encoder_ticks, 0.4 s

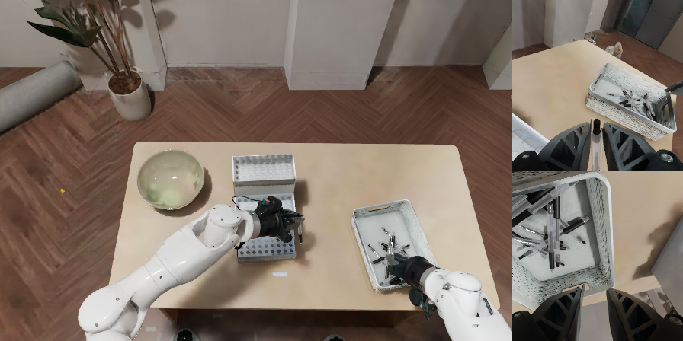R joints 27 1 -44 -103 -76 -34 1, 468 -360 161, 59 28 -75, -11 96 28, 21. L joints 28 -59 -21 -84 -79 34 -8, 539 -88 221, 36 -80 -48, -79 -53 30, 9. Camera 68 8 1300, 50 2 -87, 6 -100 0
2361,2064,1551,871,1179,1658,2064,21,2364,1371,1813,1098,1148,2431,1954,9

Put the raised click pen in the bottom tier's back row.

2361,2012,1551,947,1360,1596,2191,21,2408,1433,1789,1022,1184,2417,1990,0
